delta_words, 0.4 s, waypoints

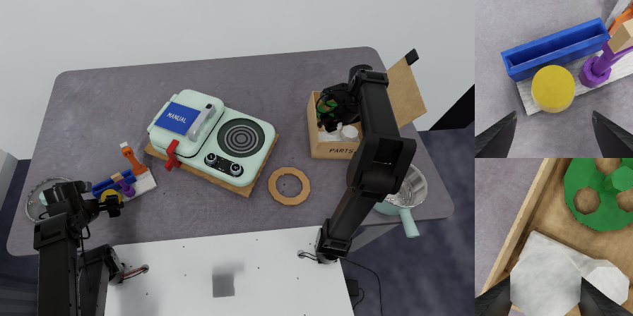R 300 734 536, -7 98 21, 93 -1 38, 49. L -403 772 293, -8 82 57, 99 0 14, 65. Camera 865, -1 87 50, 100 1 0

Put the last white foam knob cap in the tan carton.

R right 3 down 41 away 4 tipaway 1 ccw 1 tipleft 1 close 12 L right 0 tipaway 0 open 1
